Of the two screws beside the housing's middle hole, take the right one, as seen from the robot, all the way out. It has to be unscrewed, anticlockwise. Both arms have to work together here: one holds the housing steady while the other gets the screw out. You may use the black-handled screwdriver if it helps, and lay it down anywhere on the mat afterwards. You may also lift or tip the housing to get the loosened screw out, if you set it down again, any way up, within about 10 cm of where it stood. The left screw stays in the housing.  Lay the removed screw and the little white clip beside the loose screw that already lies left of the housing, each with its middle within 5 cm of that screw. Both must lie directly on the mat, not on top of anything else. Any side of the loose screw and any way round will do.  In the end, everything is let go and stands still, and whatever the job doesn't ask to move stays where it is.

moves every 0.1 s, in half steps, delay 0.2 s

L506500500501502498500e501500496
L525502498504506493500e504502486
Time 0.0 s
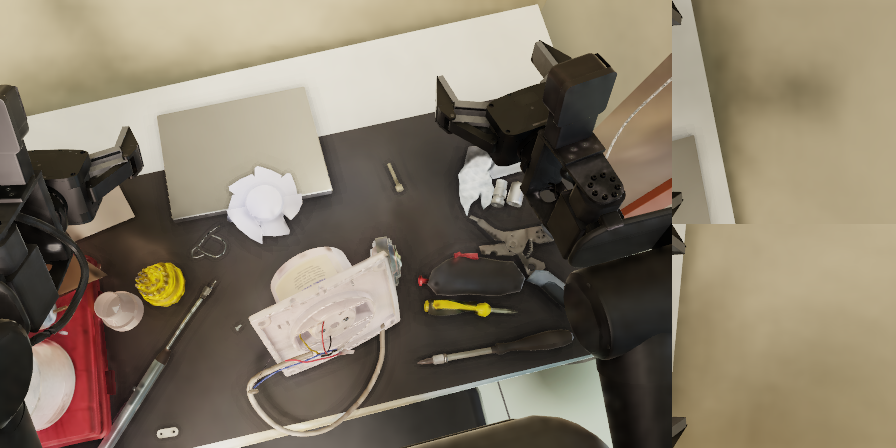C576 R534660336465527590593502536107e574655205 L429660316496558582600502503107e431658202

L553502495506510483500e509502471
L580502486509516473500e515502458
L594494479513518466500e518502447
L605486471513518458500e523498436
L607474464515516450500e525496428
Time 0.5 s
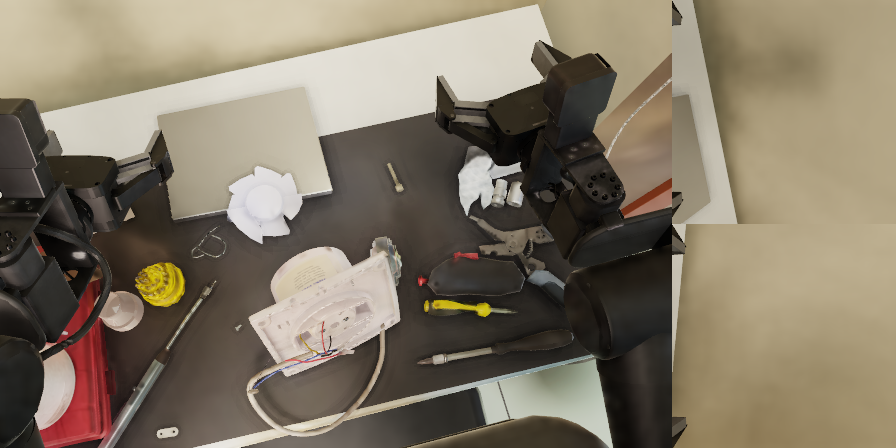C576 R534660336465527590593502536107e574655205 L441659315512551585599487494107e433658196

L598460455517512444500e527490418
L581452449516508438500e529484412
L559440447513500433500e529478412
L528438447512492431500e529472412
L498438452510486430500e531466413
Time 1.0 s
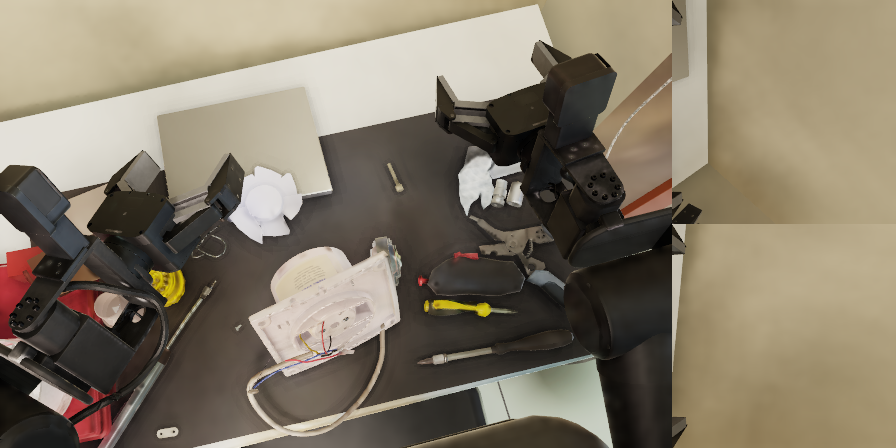C576 R534660336465527590593502536107e574655205 L466647305541522588580444477107e439655177

L470450455505480431500e529460419
L445460457503474435500e526456422
L428478459499472440500e525452428
L419496460496470445500e523452436
L415512461494468453500e520454445
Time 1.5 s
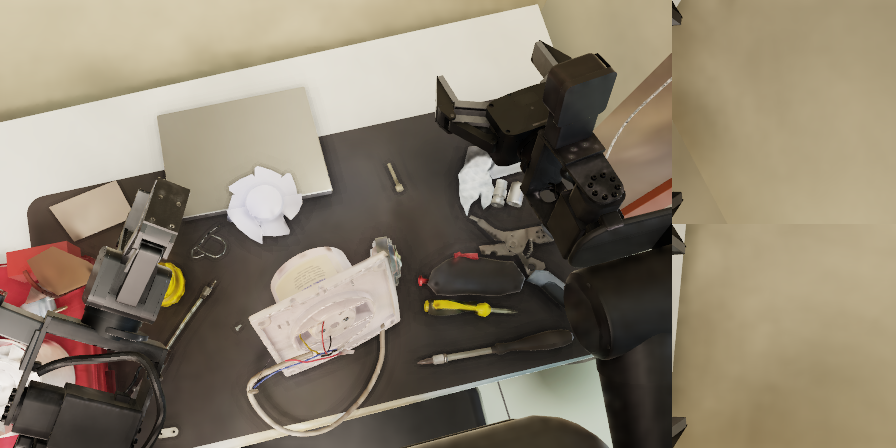C576 R534660336465527590593502536107e574655205 L460632294529491595536409480107e446646157

L421520463492470461500e518458453
L434524466492474469500e516464463
L451522473493480478500e511472474
L472516482495488486500e506484485
L489506493498496493500e503494495
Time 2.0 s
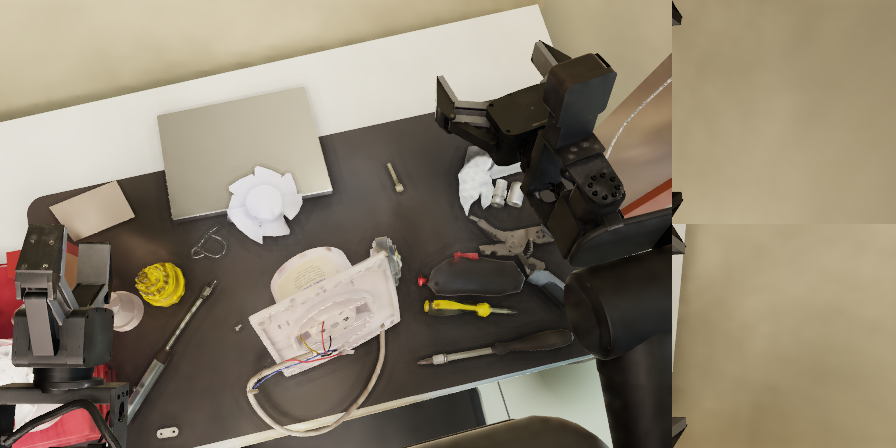C576 R534660336465527590593502536107e574655205 L440634285500490599505401490107e450637146

hold
hold
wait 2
R496502483497484503495
R494504467495470505495
R504506462493466502491e586474502
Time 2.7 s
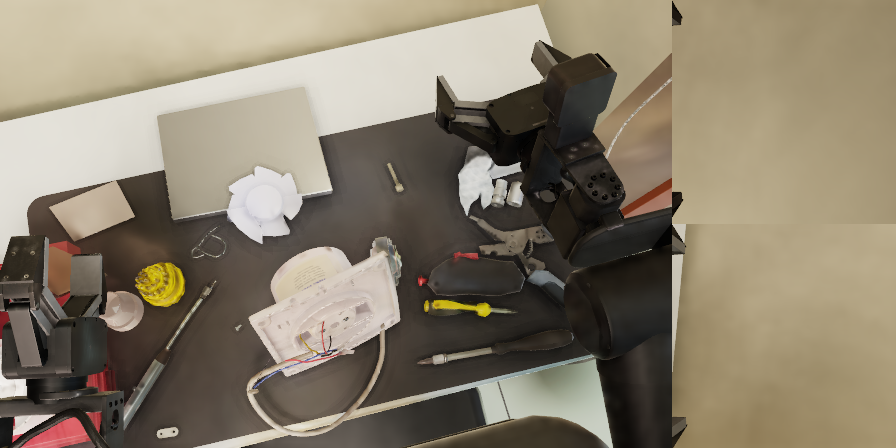C576 R533660335462527589592503538106e576655205 L438635284496491600500400491107e451635144

R502506461493466504493e589470507
R502508461493464502490
R500510461493464504493
R501510463493466504491
R501510463493466504494
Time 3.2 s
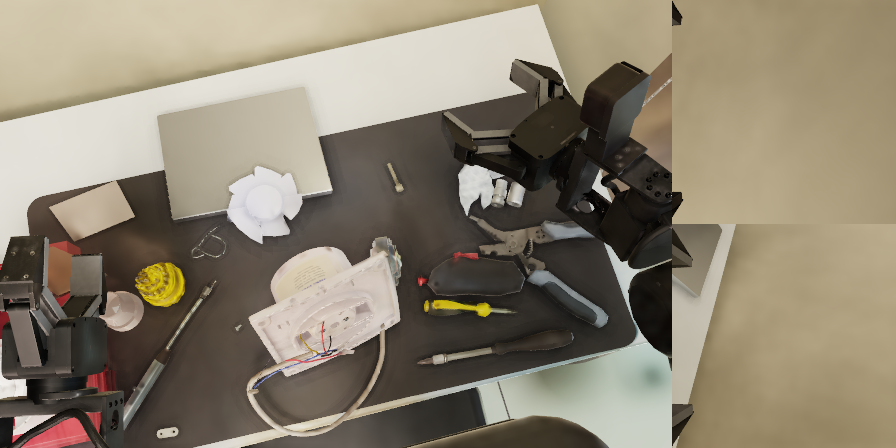C576 R531660325434529570575511566093e592650205 L438636284496491600500400491107e451635144

R499508463493466504491
R501508463493466504494
R499508463493466504491
R499508465493464504494
R497506462492464506490
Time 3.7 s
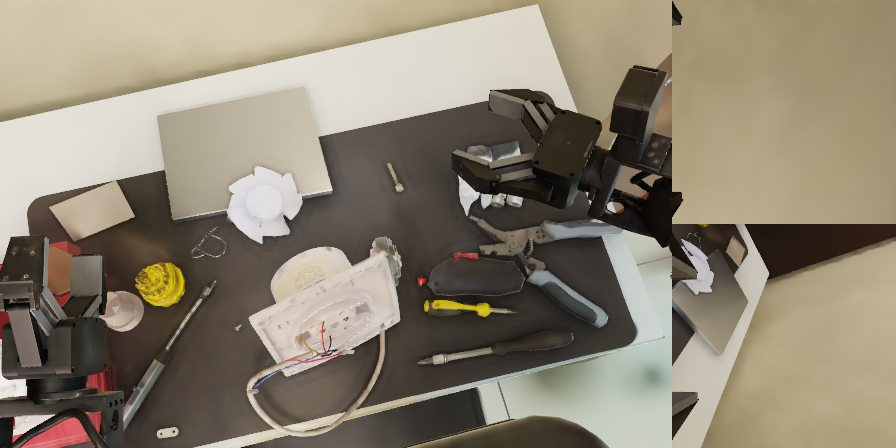C576 R530662315416528545551519584082e601645208 L438636284496491600500400491107e451635144

R497506464492466506493
R497506464493464504491
R497506462493464504494
R494510461492464506491
R490512460492464506493
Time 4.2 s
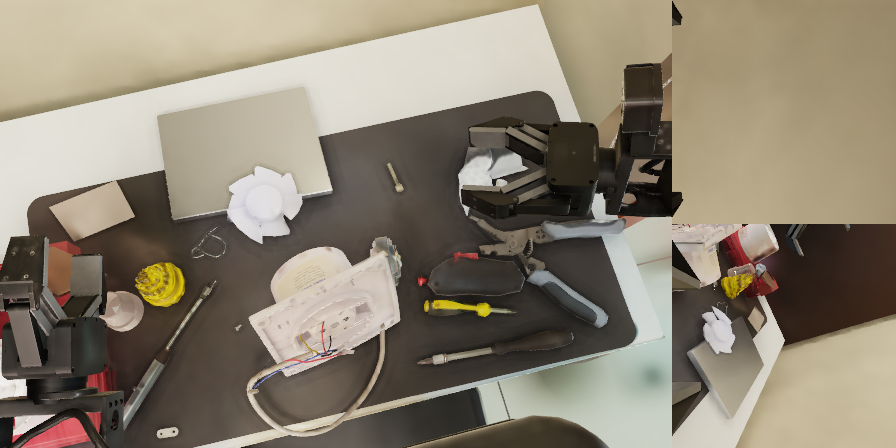C576 R529663303404525510517528594068e608641217 L438636284496491600500400491107e451635144

R484520459492464506490
R478528457495464505493
R476534459495468505489
R478528465495472505492
R480524472495478505495
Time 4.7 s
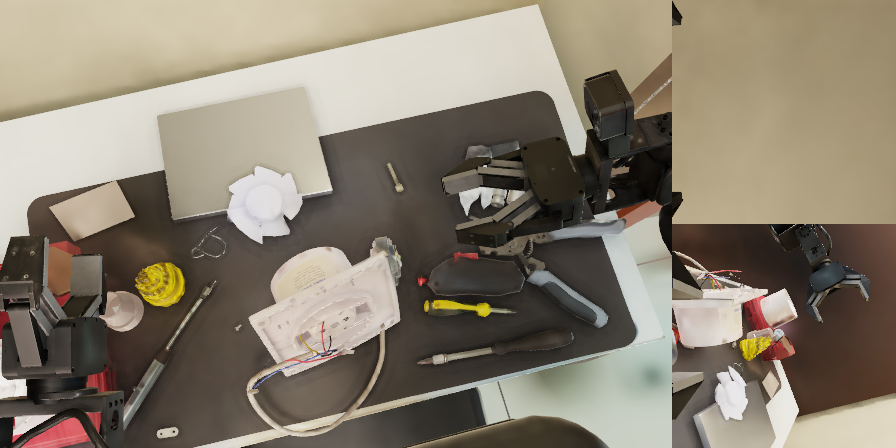C576 R525668292405519477484534593054e609641226 L438636284496491600500400491107e451635144

R487512486498488501500
R489510487498490501494
R491512485498488501494
R489514485497488503500
R490510489498492501500
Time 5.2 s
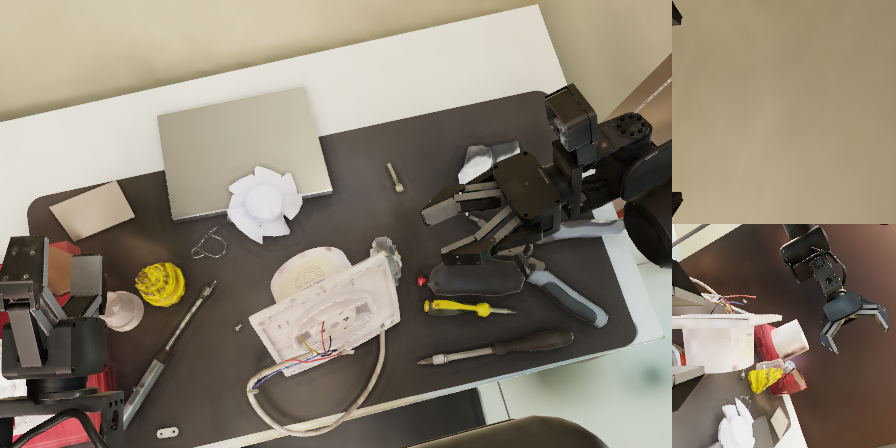C576 R522672286409516462469537588045e606643231 L438636284496491600500400491107e451635144

R490508489498492501500e502496515
R492508490498492501500e506494518
R496510491498492499500
R494508490499492502500
R497504495
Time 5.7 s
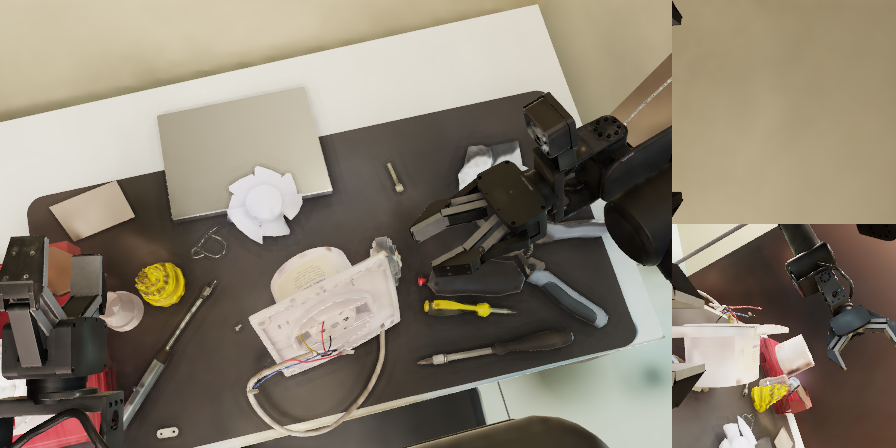C576 R520675283412513454462538584043e605643234 L438636284496491600500400491107e451635144

hold
hold
hold
R488508491
R478518480499502502500
R474522475499502504494
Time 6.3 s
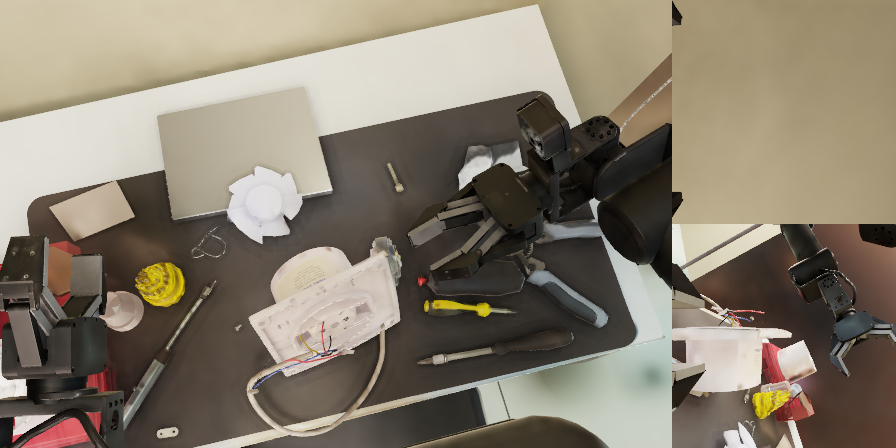C576 R519676282413513452459538583043e604643235 L438636284496491600500400491107e451635144

R474522473497500503494
R484514483
R483510487e501498502
R481508487499502502500e503498503
R483508485
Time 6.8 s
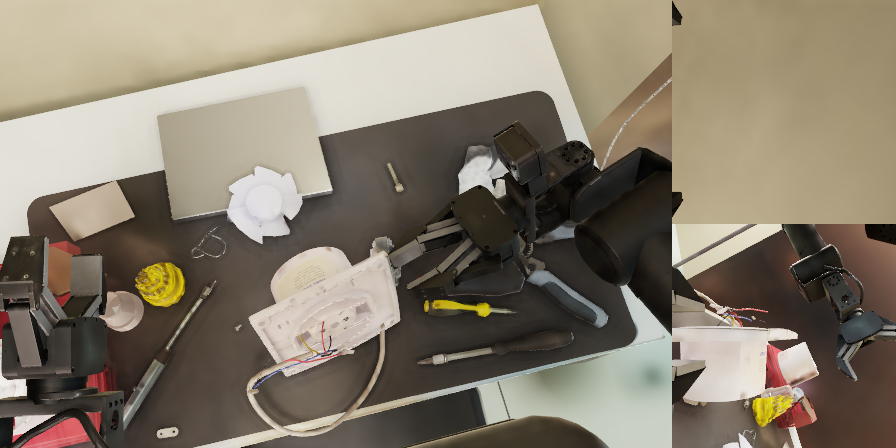C576 R513680277413510452459537583037e601646232 L438636284496491600500400491107e451635144

R492506492
R489504493500500500493
R487502493500500500493
R486500490500500500495
R486502490
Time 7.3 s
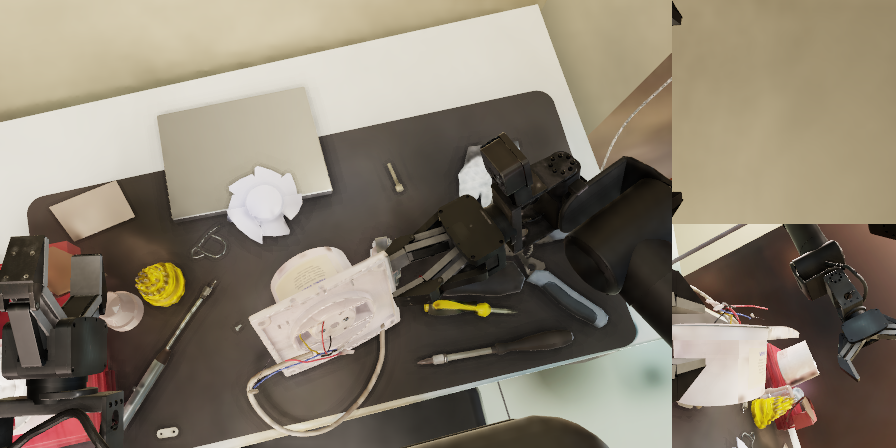C576 R510681275413510453459537583035e601646233 L438636284496491600500400491107e451635144

R486502490
R489502493
R495500497500500500470
R499500498500500500470
R499500498500500500481
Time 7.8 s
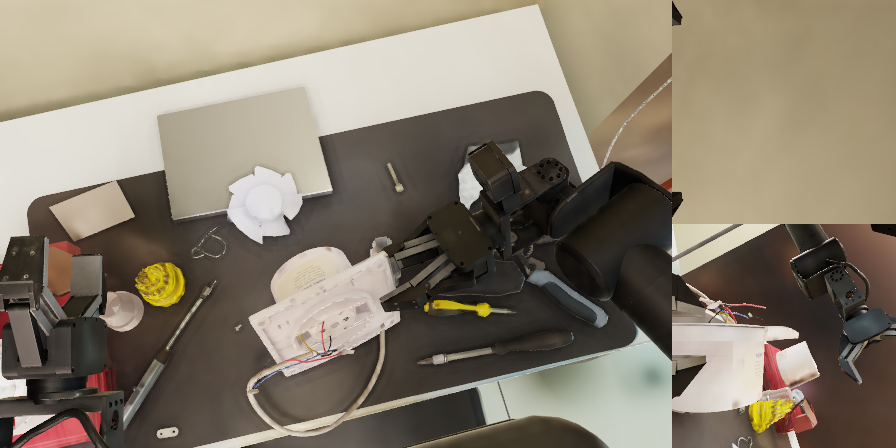C576 R507681274413510453459537583025e600647232 L438636284496491600500400491107e451635144

R499500498500500500491
R498502499500500500491
R500502500500500500491
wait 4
R500456500
R500410500
R502382501
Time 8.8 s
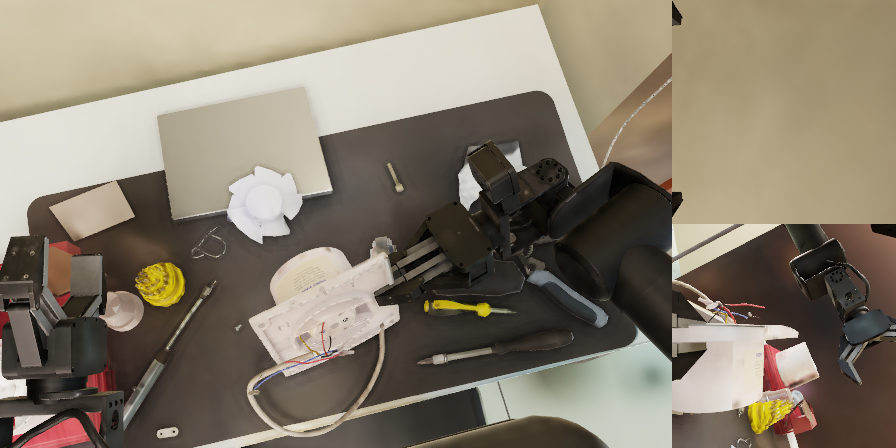C576 R507681273413510452459536583010e600647232 L438636284496491600500400491107e451635144

R502384501
R496400509492502498491
R488414522483504495491
R481450534477508494491
R477480542472510495491
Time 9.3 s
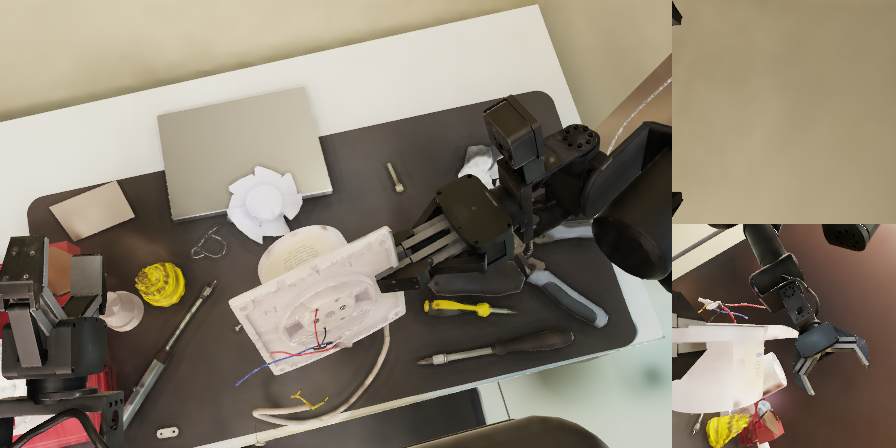C576 R506656274412509453461543581010e607641234 L438636284496491600500400491107e451635144

R472494542467510493491
R472494542467510493491
R472490542469510494491
R472492542469510494491
R474490545468510496491
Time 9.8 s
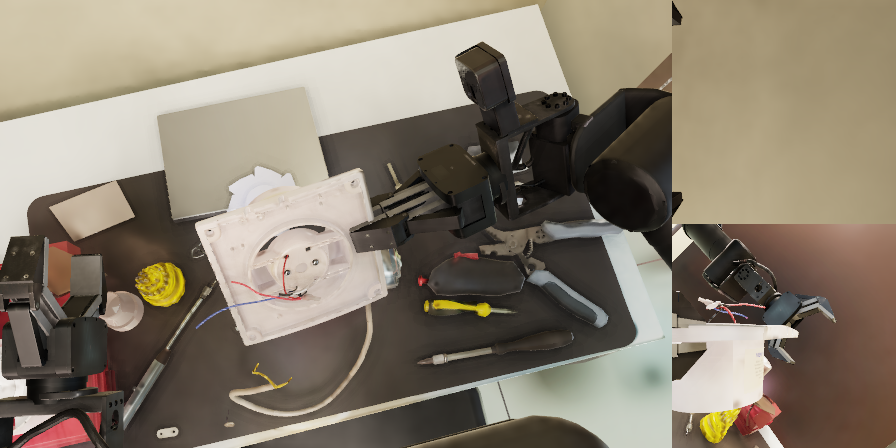C576 R500653283409504459471565570010e601643241 L438636284496491600500400491107e451635144

R473490547466510495491
R473490547467512493491
R473488547469512494491
R476488545468512496491
R473488547466512495491
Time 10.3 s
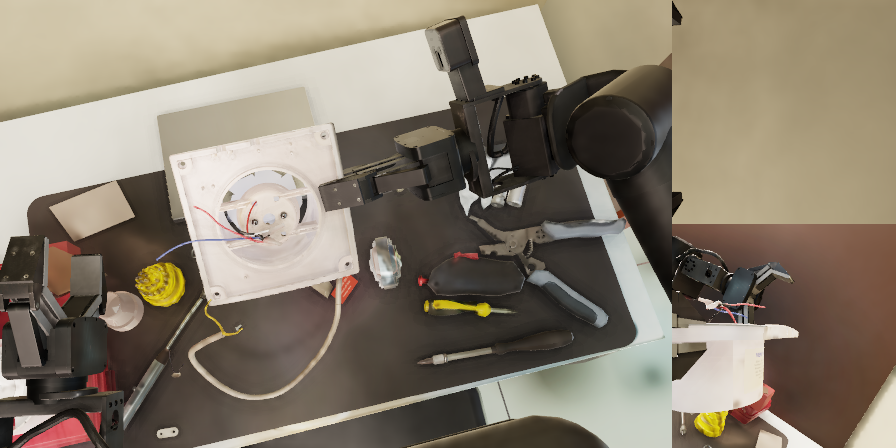C576 R493654294405500469485587546010e588648249 L438636284496491600500400491107e451635144

R463490546466512497491e444502531
R453488546468512498491e446498533
R442498532474508495491
R430494521479506501491
R429492519483506502491
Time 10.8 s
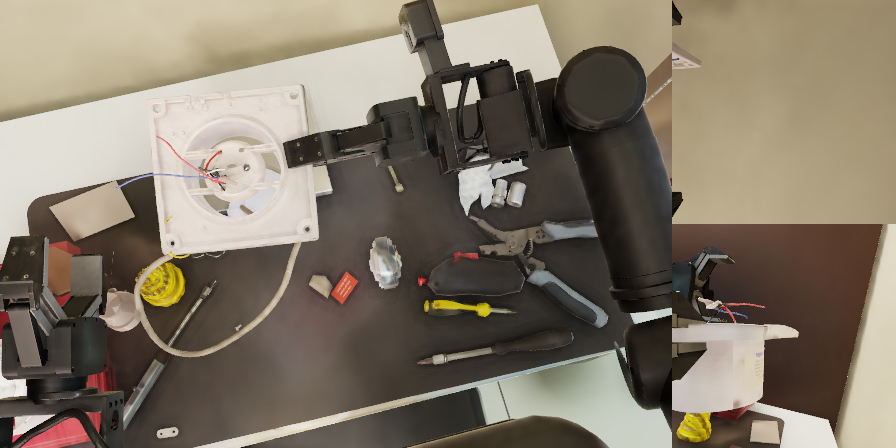C576 R483654304402500479496598520010e574650255 L438636284496491600500400491107e451635144

R459492514489504501491e497490518
R458490512491502502491e507488520
R446506511489502495491
R428500508484502498491
R455490507491502502491
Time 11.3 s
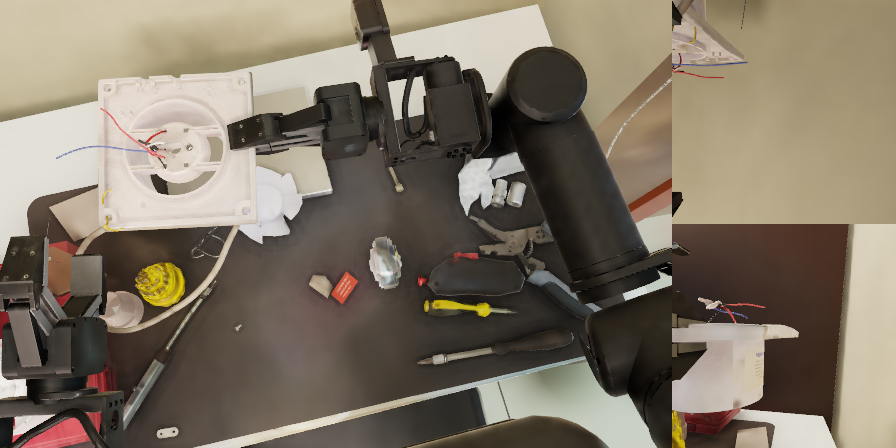C576 R469655308401500484499600507010e566649259 L438636284496491600500400491107e451635144

R459458508493502502491e496492514
R448430511490504499491e494490517
R453404498
R469390492
R486424496
